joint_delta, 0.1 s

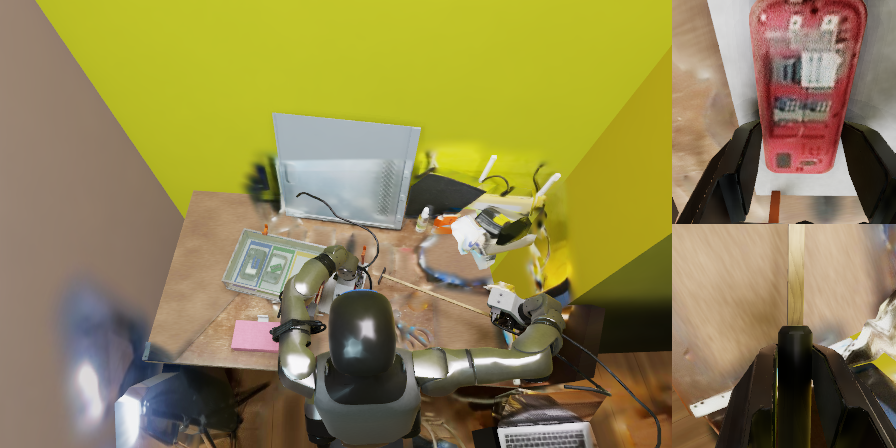R joints 3 -101 32 27 47 -22 60, 158 -379 97, 13 26 -96, 88 -47 -1, 18. L joints -93 19 -101 48 35 -56 -35, 302 15 23, 6 -3 -100, 32 95 -1, 47. Camera -143 41 1156, 50 1 -87, -3 -100 -2

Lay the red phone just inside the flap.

R500500500500500500500482 L500500500500499499499455
